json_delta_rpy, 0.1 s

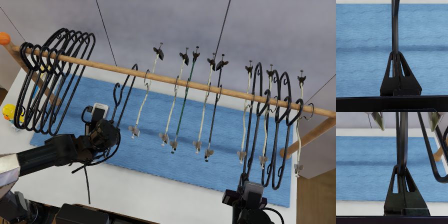R 250 -343 216, 93 2 -36, 2 -100 0, 4. L 335 95 166, 76 1 -65, 1 -100 0, 4. Camera 51 -167 982, 41 10 -91, 24 -97 0

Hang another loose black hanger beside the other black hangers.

{"right": {"position": {"x": -0.9, "y": 0.1, "z": 3.0}, "rotation": {"roll": 0.1, "pitch": -1.1, "yaw": -0.2}, "grip": 0.00}, "left": {"grip": 0.00}}
